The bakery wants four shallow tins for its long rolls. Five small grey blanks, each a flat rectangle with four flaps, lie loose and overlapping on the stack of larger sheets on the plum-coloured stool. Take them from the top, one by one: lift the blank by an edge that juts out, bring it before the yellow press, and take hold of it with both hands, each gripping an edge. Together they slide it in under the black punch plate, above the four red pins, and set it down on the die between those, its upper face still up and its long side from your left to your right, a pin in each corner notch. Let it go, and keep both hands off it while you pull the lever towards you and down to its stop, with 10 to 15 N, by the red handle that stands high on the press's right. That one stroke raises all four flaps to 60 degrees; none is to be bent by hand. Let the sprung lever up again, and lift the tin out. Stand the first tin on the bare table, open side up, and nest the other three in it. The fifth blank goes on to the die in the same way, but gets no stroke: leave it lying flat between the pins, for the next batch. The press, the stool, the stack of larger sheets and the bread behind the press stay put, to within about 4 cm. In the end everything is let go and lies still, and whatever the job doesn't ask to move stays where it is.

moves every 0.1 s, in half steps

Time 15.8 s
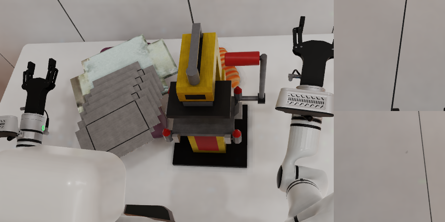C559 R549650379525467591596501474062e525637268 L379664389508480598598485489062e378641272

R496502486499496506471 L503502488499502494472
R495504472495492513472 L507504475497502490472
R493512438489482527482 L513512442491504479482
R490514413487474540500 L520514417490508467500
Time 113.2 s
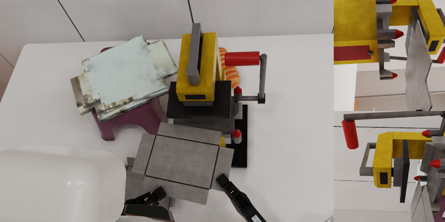C559 R490664304443495582501600506002e551619221 L464665299584495554499400494002e359631243

R530494567498490500500 L535494554498490500499
R536492584500488500499 L542494569498486498499
R541492590500486498499 L545494575498486498499
R535490595500486498499 L542492580496486498499
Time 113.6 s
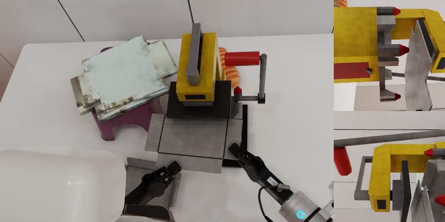C559 R497664320436497576500600504002e557618235 L472664313579496561499400496002e367636244

R529490595498488500499 L538492582496488500499e555524502
R520494582498492500499 L527496571496490500499e545520507
R512494569500494500499 L517496560496494500499
R507506541 L510510537
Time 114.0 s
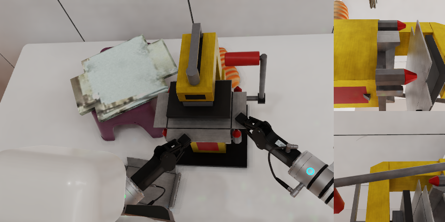C559 R501664335431499573500600502002e559619249 L476664326575498566499400498002e374640246

R503514522500498500499 L506518519
R501524508 L503526506498498500499
R498524504 L502524502
R498520500498500500499 L500520500
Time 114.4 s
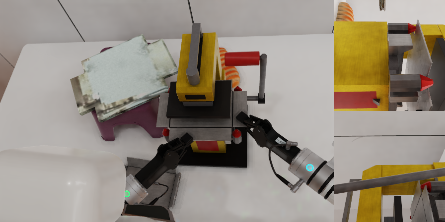C559 R502668337431500572500600501002e556622252 L477668328575499566499400499002e376641249

R498514500 L500516500498500500499
R498506500 L500508500
L500504500
hold
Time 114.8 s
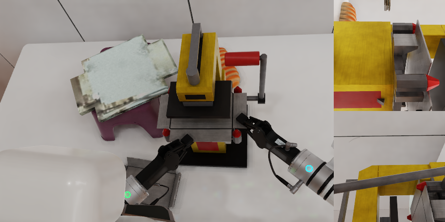C559 R502670337431500572500600500002e555622253 L477669328575499566499400500002e376641249

hold
hold
R500500500500500502522 L500502500498500500523
R500500500500500502522 L500502500498500500523
R509500489500500500518 L489502489500500500518
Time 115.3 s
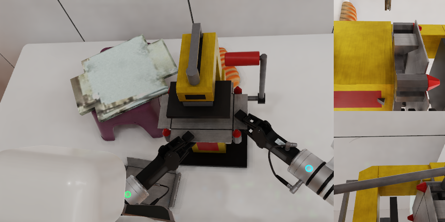C559 R502669337431499572500600500021e555623253 L477670327575499566499400500022e376641248

R521500475 L475502479
R545502452 L453502459
R561504436 L435500443
R554506445 L442504450
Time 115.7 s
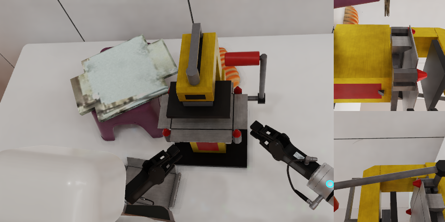C559 R509669329431499572499600500023e556622249 L469669320575499566499400500024e370638244

R538504461 L458504467
R518500480 L482500484
R505502491 L493500495
R500500496
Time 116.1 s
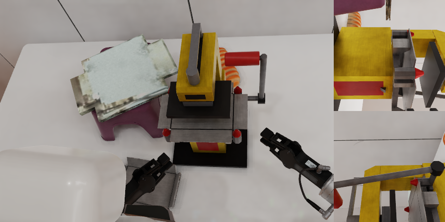C559 R513669325431500573500600500023e556622248 L464670316575500566500400500024e366635242

R502502496
R502502496
R502502496
hold
hold
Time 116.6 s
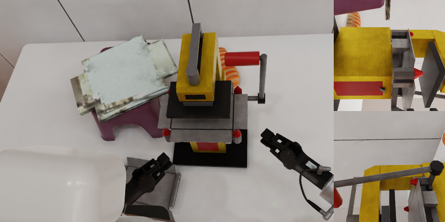C559 R514670324431500572500600500023e556622248 L464670316575499566499400500024e366635242

hold
hold
hold
hold
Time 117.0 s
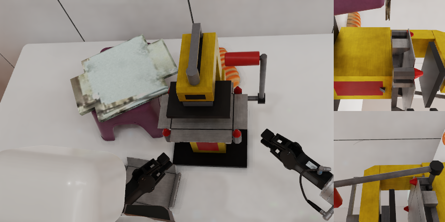C559 R514670324431500572500600500023e556622248 L464670316575500566499400500024e366635242

hold
hold
hold
hold
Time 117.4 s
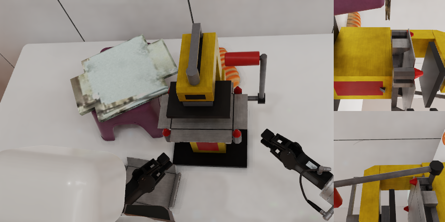C559 R514670324431500572500600500023e556622248 L464670316575500566499400500024e366635242

hold
hold
hold
hold
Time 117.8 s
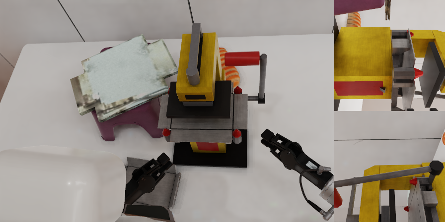C559 R514670324431500572500600500023e556622248 L464670316575500566499400500024e366635242

done
